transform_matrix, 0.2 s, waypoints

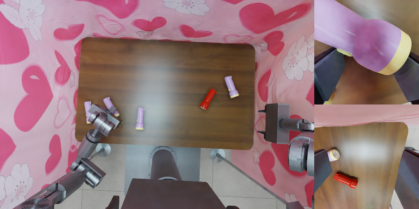R 318 -416 204, 1 -2 -100, -100 1 -1, 82. L 307 306 28, 1 -1 -100, -51 -86 0, 55. Camera 333 58 1068, 5 0 -100, 5 -100 0
right matrix: -0.007 -1.000 0.008 0.318 -1.000 0.007 -0.018 -0.416 0.018 -0.008 -1.000 0.204; gripper: 0.082
left matrix: 0.861 -0.509 0.008 0.307 -0.508 -0.861 -0.005 0.306 0.009 0.001 -1.000 0.028; gripper: 0.055

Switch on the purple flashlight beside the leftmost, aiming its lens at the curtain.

right matrix: -0.005 -1.000 0.008 0.318 -1.000 0.005 -0.019 -0.416 0.019 -0.008 -1.000 0.204
left matrix: 0.862 -0.507 0.005 0.306 -0.507 -0.862 0.003 0.308 0.003 -0.006 -1.000 0.038; gripper: 0.049
